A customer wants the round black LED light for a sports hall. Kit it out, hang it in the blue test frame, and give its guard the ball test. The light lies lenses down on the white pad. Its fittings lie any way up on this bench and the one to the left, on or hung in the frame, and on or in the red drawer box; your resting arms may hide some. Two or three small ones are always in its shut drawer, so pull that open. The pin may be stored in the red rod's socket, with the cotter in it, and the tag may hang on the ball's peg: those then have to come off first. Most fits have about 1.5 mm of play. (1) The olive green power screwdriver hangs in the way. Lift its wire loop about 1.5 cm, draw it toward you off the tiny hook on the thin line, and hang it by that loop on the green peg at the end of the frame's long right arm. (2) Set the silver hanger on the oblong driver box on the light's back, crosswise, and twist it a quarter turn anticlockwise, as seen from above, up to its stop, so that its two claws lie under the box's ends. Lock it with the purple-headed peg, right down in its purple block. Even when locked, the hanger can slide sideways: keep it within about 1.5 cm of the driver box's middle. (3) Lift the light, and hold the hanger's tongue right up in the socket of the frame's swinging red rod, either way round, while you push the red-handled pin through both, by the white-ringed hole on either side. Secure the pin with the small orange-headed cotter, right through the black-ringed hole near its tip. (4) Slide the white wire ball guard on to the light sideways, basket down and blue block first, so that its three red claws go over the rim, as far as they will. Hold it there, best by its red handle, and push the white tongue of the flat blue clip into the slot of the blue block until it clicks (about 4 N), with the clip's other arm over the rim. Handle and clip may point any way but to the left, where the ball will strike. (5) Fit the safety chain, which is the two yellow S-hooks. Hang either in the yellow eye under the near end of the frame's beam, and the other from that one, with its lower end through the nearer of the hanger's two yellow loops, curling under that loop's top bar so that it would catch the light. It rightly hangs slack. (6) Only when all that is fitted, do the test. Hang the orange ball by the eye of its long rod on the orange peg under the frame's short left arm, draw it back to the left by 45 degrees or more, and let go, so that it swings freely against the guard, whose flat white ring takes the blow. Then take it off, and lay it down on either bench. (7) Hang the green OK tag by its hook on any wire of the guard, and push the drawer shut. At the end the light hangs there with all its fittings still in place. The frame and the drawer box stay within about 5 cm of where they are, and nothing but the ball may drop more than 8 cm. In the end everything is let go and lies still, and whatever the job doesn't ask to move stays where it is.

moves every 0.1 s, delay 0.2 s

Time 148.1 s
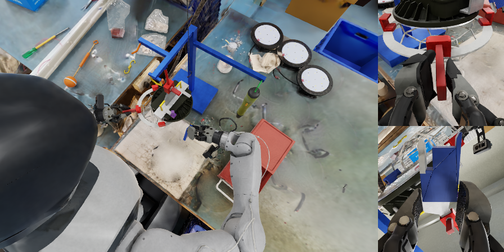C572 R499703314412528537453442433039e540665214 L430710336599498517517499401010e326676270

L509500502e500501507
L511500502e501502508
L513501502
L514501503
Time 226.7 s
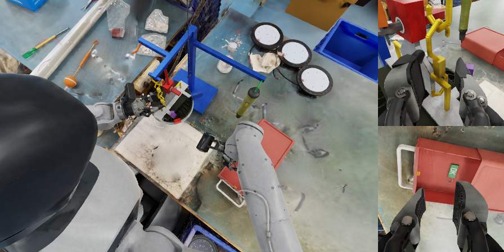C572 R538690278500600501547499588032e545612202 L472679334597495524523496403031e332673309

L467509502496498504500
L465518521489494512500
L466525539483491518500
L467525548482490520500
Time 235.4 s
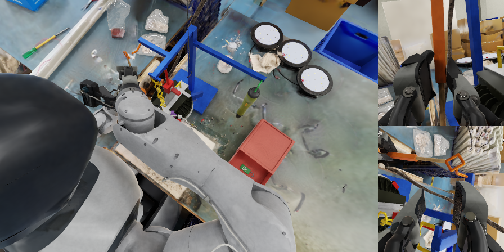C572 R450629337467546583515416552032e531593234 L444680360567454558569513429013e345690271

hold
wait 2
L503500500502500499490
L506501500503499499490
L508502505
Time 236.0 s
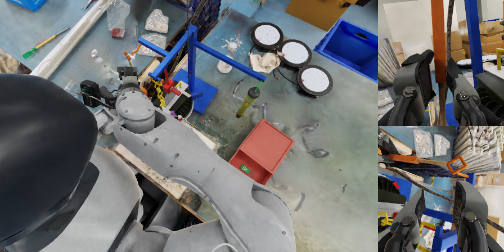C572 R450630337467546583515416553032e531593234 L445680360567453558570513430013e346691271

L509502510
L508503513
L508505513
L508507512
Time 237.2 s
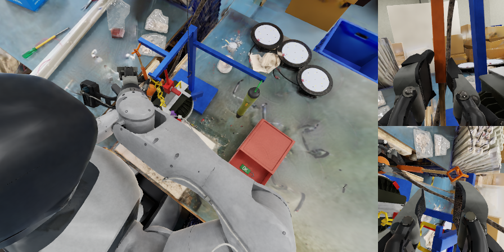C572 R450630337467546583515416553032e531593234 L454685367564450559571509430013e358696277

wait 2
L500502500
L500504500
L500505500
L500505500
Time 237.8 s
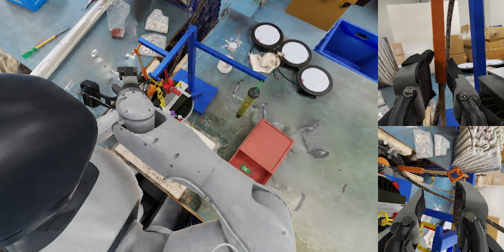C572 R450630337467546583515416553032e531593234 L454685367563450559571508430013e358696277

L500506500
L501507500
L500500500
L500500500500500500490
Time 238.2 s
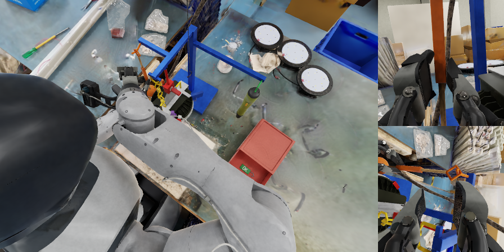C572 R450630337467546583515416553032e531593234 L454686367563449559572508431013e358697277

hold
hold
hold
hold
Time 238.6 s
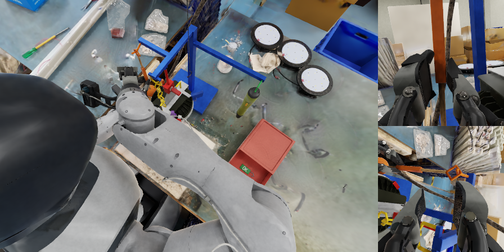C572 R450630337467546583515416553032e531593234 L454686367563449559572508431013e359697277

L500501500500500500523
L500501500500500500523
L500500500500500500517
hold
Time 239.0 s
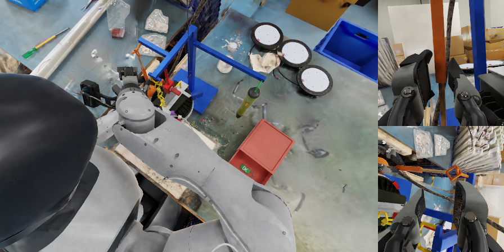C572 R450630337467546583515416553032e531593234 L454686367563449559572508431024e359697277

hold
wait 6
L497503497
L493506494
L487510490499503502500
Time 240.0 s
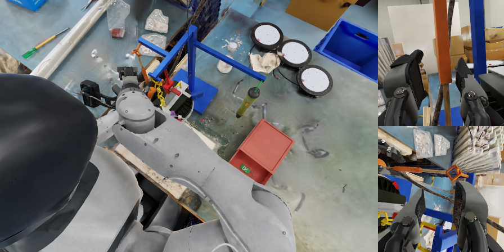C572 R450630337467546583515416553032e531593234 L454686366563449559572508431034e358696277

L482512487498507504500
L481504494497516509500
L485496501496523514500
L486486508496528517500
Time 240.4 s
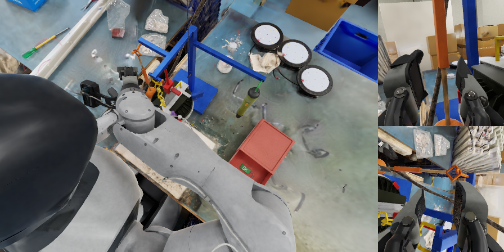C572 R450630337467546583515416553032e531593234 L449689362570453554564509424034e351693277

L488484509495531518500
L487481512496531517500
L488481513496531517500
L489484514497527516500
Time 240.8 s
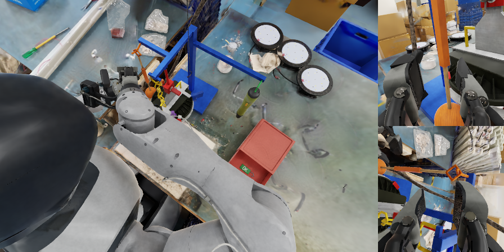C572 R450630337467546583515416553032e531593234 L444685363595476519522510403034e334681294

L491485514498523514500
L494489511497519511500e500436561
L495492510498515509500e504426557
L494499506499510509500e508441540
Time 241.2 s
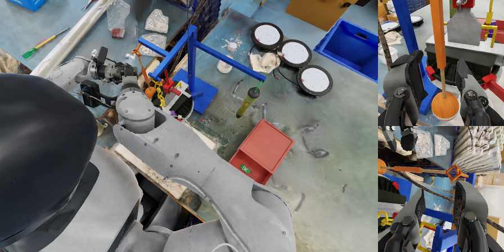C572 R450630337467546583515416553032e531593234 L440678366598495481481505402034e331665317

L493499507500507507500e509454527
L494498507501503504500e505474514
L497500504
L499500502
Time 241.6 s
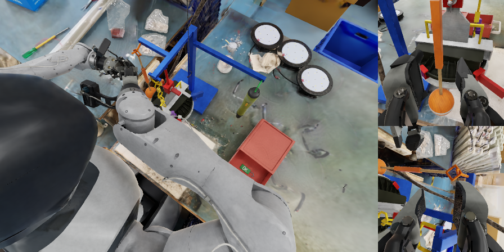C572 R450630337467546583515416553032e531593234 L439677368595502468468501405034e334645332

L499500502
L498500502
L499500502
hold
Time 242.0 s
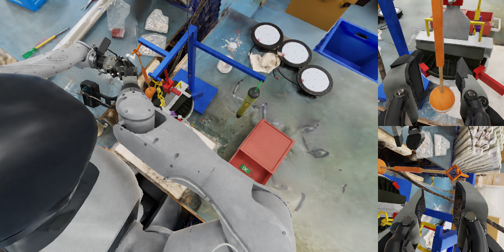C572 R450630337467546583515416553032e531593234 L439677368595503468468501405034e334643333

hold
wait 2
L505500498
L510500496
L521500491
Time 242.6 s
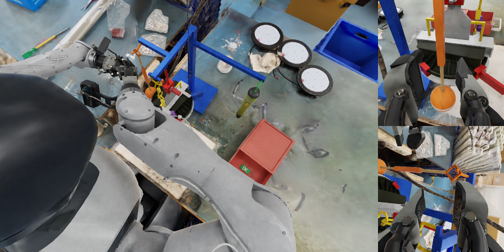C572 R450630337467546583515416553032e531593234 L439677369595504468468501405034e334644333

L529500488
L529499487
L525499489
L518499492
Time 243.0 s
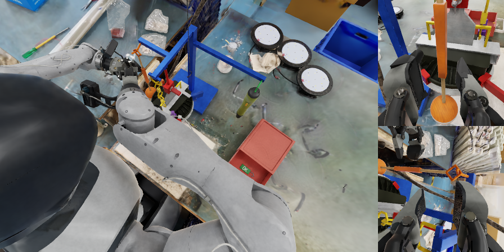C572 R450630337467546583515416553032e531593234 L447677366595504469469501405034e336645334

L512499494e504497504
L506499497500500500467e502495503
L502499498500500500466
L500499499500500500480
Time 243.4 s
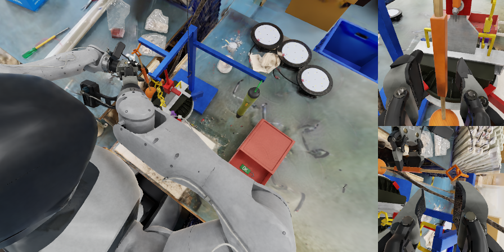C572 R450630337467546583515416553032e531593234 L454678364595504468468501405027e339646336

L500499500500500500488
L500499500500500500488
L500499500500500500488
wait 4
L496499502502500502490
L492498505503500505490
L483496511508500512490
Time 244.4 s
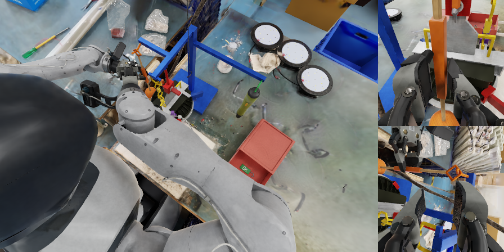C572 R450630337467546583515416553032e531593234 L454677363595505468468501405014e338645336

L476494516512500517490
L473490519514500519490
L473488519514500520490
L473484520515500520490
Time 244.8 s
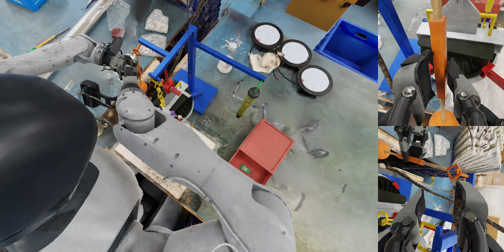C572 R450630337467546583515416553032e531593234 L446676368592527470467506406014e334638335

L474482519516498520490
L481486513510500515490e502452498
L481482513510502515490e511436498
L475479516512502521490e520414494
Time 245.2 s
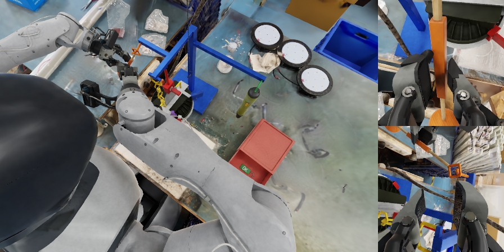C572 R450630337467546583515416553032e531593234 L437672374582554479466515407014e332624333

L467472523516500524490e521410487
L460469527519497526490e521409478
L462471526516496521490e516428476
L473478519511496513490e511455481
